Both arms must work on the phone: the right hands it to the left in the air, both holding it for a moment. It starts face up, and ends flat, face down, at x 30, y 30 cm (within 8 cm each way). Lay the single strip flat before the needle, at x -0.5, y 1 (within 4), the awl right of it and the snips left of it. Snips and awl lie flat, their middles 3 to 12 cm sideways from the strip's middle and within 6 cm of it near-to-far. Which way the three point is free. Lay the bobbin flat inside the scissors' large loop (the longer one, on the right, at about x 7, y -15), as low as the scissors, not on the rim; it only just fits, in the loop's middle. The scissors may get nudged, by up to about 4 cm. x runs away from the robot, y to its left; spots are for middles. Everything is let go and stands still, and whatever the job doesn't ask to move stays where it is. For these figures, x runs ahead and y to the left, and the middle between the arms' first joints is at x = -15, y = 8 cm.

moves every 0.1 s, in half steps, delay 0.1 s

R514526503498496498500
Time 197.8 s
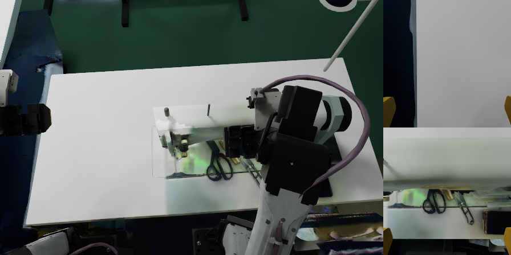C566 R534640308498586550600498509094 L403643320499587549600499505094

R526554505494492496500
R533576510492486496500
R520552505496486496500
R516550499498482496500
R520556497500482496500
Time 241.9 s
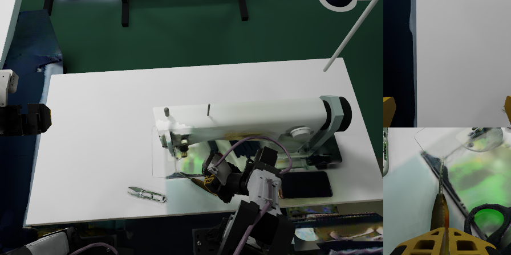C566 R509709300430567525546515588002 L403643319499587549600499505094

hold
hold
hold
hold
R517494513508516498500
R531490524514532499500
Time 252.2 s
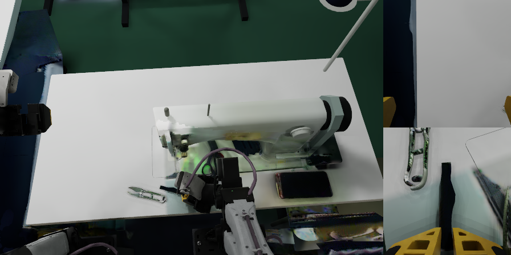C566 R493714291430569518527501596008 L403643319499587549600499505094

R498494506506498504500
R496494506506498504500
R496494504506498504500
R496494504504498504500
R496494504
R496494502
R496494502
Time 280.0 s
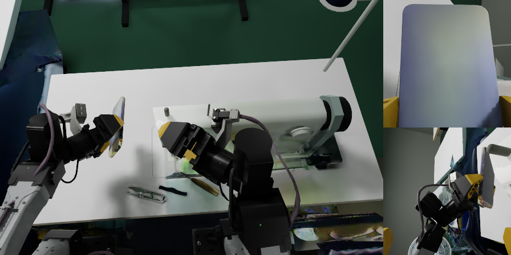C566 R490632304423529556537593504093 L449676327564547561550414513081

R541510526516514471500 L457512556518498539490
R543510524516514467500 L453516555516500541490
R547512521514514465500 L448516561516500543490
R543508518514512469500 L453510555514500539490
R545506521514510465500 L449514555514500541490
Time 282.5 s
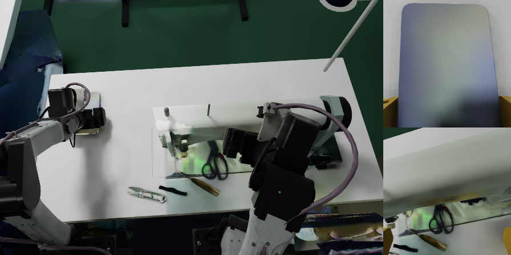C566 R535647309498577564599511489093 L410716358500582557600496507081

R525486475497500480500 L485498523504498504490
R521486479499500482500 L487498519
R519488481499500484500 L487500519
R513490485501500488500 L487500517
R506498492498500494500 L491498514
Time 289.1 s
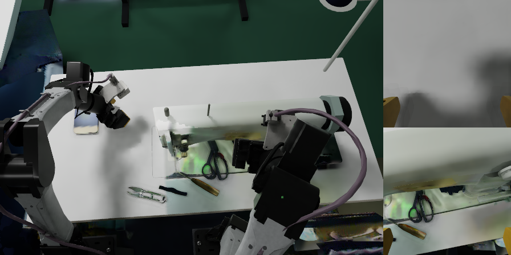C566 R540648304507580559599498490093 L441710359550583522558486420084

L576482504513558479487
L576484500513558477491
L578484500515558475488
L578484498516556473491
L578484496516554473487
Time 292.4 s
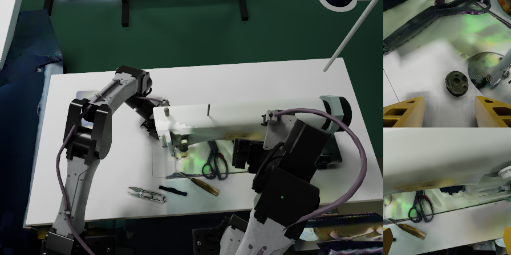C566 R540648304507580559599498490093 L485715340572551452447496415042

L502500504
hold
hold
hold
hold
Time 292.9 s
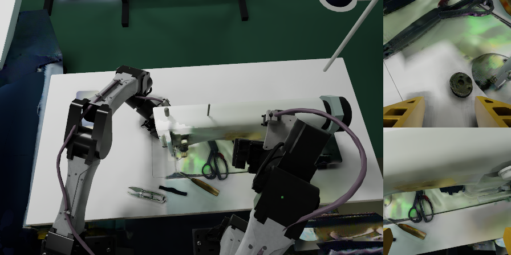C566 R540648304507580559599498490093 L486715341573550453447497415042

L504502494498502502500
L509502490496502502500
L509504490
L511502489494500502500
L515502485492502502500
L517504483490502501500
L519504481490502499500
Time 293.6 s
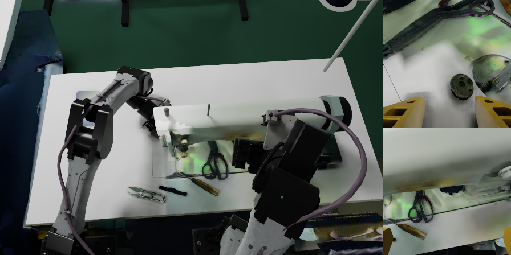C566 R540648304507580559599498490093 L487715340573549452447496415042

L517502479490502501500
L515498481490500501500
L513502483490500501500
L511506483490500501500
L507510484492500502500
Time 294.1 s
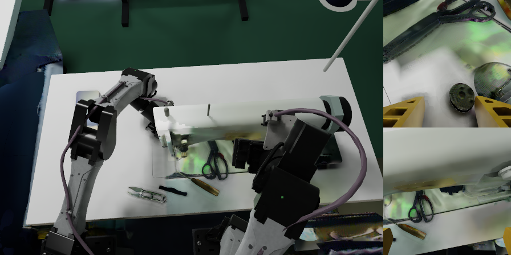C566 R540648304507580559599498490093 L489716339573548451447494416042

L505512486492502502500
L505514486494502502500
L503516488494502504500
L500500500500500500500
hold
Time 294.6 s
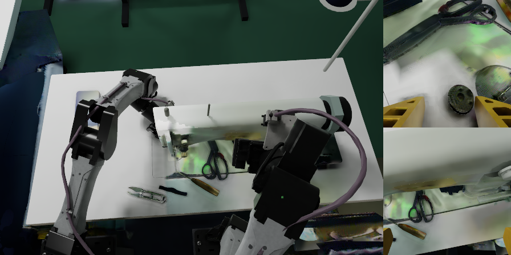C566 R540648304507580559599498490093 L490716338574546450447493415042

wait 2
L502500496
L506498494498502500500
L509496490
L513496489498504498500
L511496489
L509496490
L507496490
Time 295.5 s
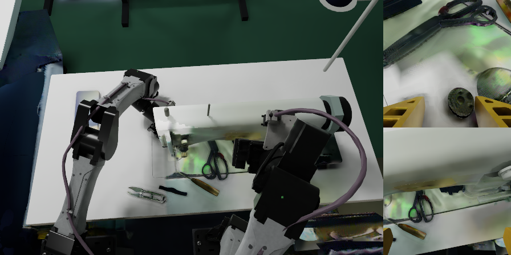C566 R540648304507580559599498490093 L491716338574546450447493416042

L504496492
L504496492
L504496492
L504498494
L504498496
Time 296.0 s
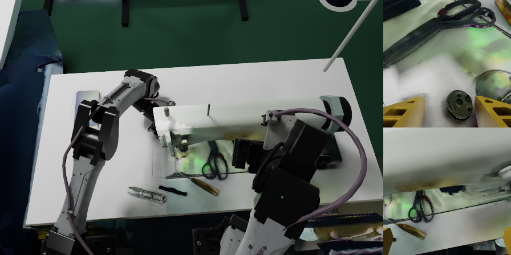C566 R540648304507580559599498490093 L491716338573545449446493416042

hold
hold
hold
hold
L498500500500500500470
L500500500500500500470
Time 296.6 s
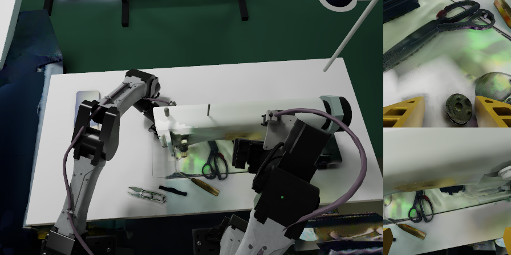C566 R540648304507580559599498490093 L492715337573545449446493416034

L500502500500500500487
L500502500500498500494
L500500500500498500494
L498500498500498500494
L498500498500500502504
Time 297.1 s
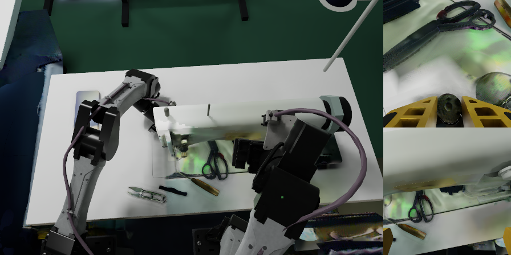C566 R540648304507580559599498490093 L492715337574544449446493416019

L498502496
L498502498
hold
L496500498
L496500498
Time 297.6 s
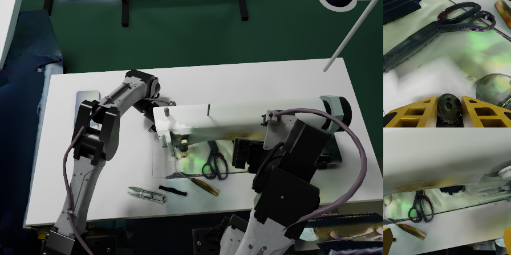C566 R540648304507580559599498490093 L492715337574544449446493416019

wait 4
L485484515504496498500
L472468530508490496500
L455464544508484494500
L441458557508478492500
L425456546506472492500
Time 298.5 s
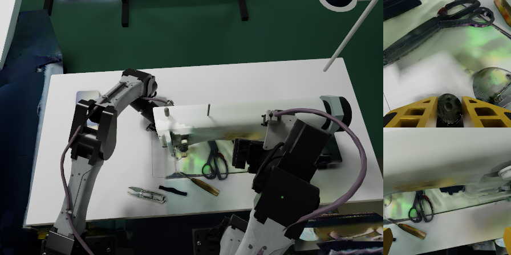C566 R540648304507580559599498490093 L488715339575546451449493415019

L421458523504470492500
L423456508500472492500
L430452490498472492500
L433454476500472492500
L436450466500472492500
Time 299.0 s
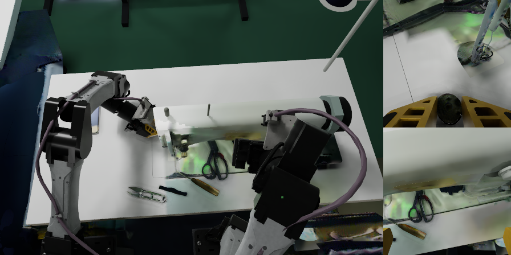C566 R540648304507580559599498490093 L472712340581547465464494407019

L455454481501478490500
L461458476503476490500
L460464464502472492500
L455458447498466492500
L468458472498472492500
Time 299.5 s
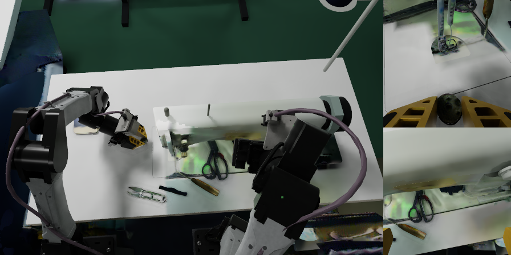C566 R540648304507580559599498490093 L461708329585548478477495403019

L478466465498466494500
L485478453498460496500
L487474453490464493500
L509474456486462495500
L531484456490462495500
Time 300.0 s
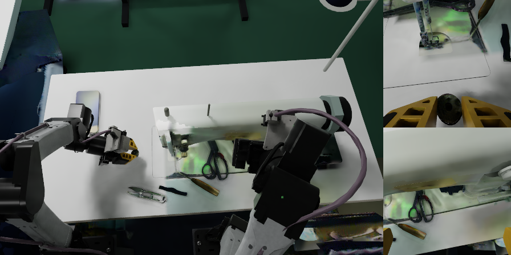C566 R540648304507580559599498490093 L457705319586551498497502400019

L533484450484464495500
L547488447476464495500
L555498451478460495500
L557502451478460495500
L555508451474458495500
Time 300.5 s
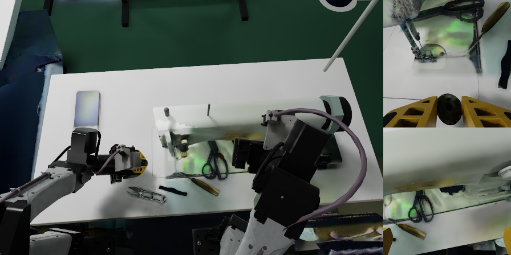C566 R540648304507580559599498490093 L466704310584551520516511402019

L557514457474456495500
L558514459478454495500
L533514480480460497500
L533514492484456499500
L546510493490456499500
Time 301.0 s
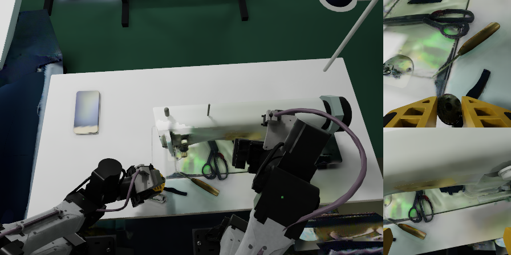C566 R540648304507580559599498490093 L479705299580551532534505406019

L559512485490454499500
L558514505490448501500
L563500528494446498500
L577474547500444492500
L562464544503458488500
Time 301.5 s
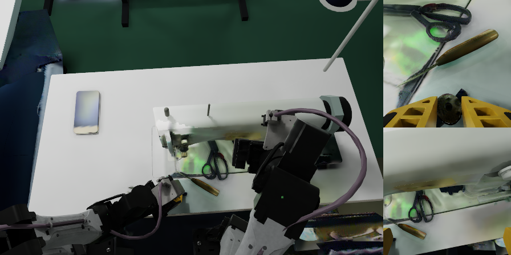C566 R540648304507580559599498490093 L492709293570555545552503415019

L562474544503460488500
L566490544500460494500
L578494541498462494500
L558488533500470492500
L546492531500472492500
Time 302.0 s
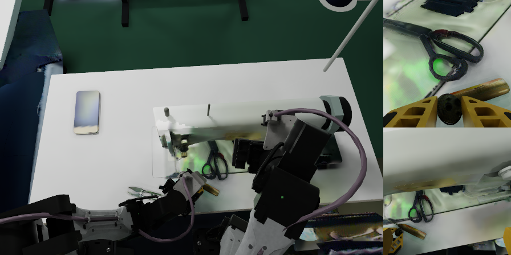C566 R540648304507580559599498490093 L504708299560552561570502429019

L545500527500476494500
L547502525500480494500
L543500522500482496500
L537500520500486496500
L535498516500488496500
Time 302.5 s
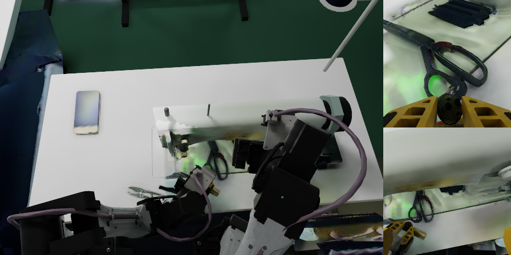C566 R540648304507580559599498490093 L510709303552551568579500439019

L533500514500490496500
L533500512500490498500
L533500514500492498500
L531500512500492498500
L525498509
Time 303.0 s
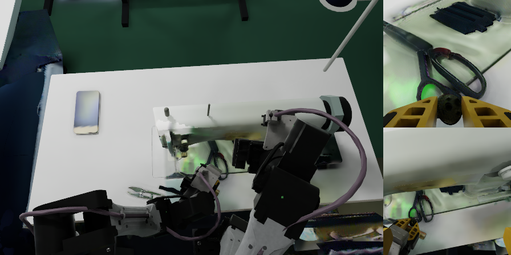C566 R540648304507580559599498490093 L514709304548550572583499444019

L522500507
L520498507
L520498505
L520500505
L520500505
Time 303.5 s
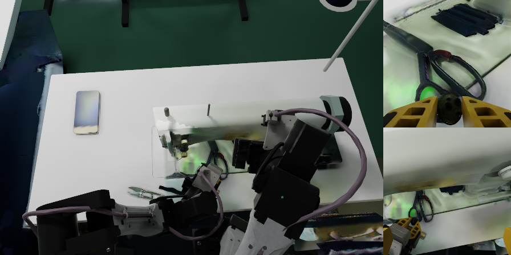C566 R540648304507580559599498490093 L515709305547550573584499446019

L516498503
L508500500
L504500500
hold
hold
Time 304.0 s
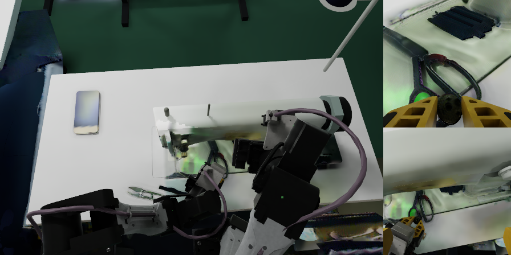C566 R540648304507580559599498490093 L517709305547550573584499446019

hold
L497512512500508500500
L495522522500514500500
L503528522500522502500
L499536524498526506500
L505534518498530506500
L511526515500530502500
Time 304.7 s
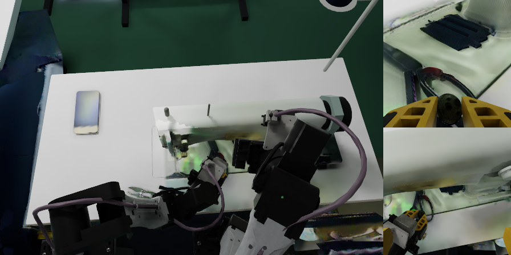C566 R540648304507580559599498490093 L520710310555546570580495440019

L510520507500526502500
L510518505500526502500
L510512507500522500500
L509510511500520500500
L509506511502520500500
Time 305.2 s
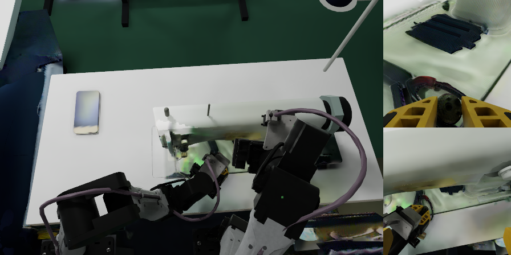C566 R540648304507580559599498490093 L523713313563546562572495431019

L512502503502518498500
L512502493502514498500
L511502491500512500500
L506500494500508500500
L504496496500508500500
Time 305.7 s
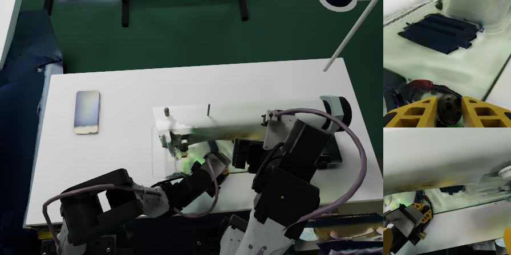C566 R540648304507580559599498490093 L524714313567546559568494427019

L504496498502506500500
L504496500
L502496500
L502496500
L502496498
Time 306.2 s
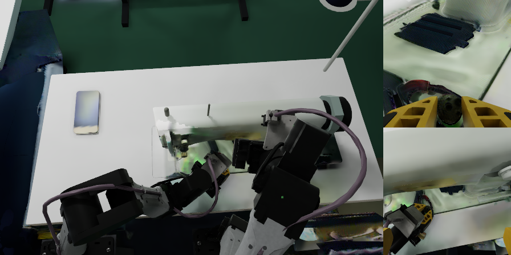C566 R540648304507580559599498490093 L524714312568546557566495425019

hold
hold
L500496502
hold
hold
